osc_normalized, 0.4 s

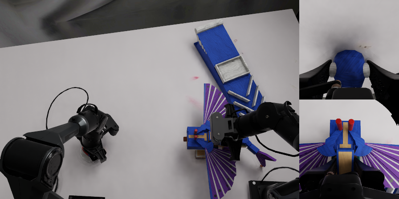R 182 -151 112, 6 43 -90, 99 -12 0, 31. L 202 281 19, -22 33 -92, -83 -56 0, 72. Camera -4 -1 843, 42 6 -91, -8 -99 -10

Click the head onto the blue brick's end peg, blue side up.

[0.000, 0.000, 0.000, 0.000, 0.000, 0.000, 1.00, 0.001, -0.001, -0.002, 0.001, -0.002, 0.011, 0.49]
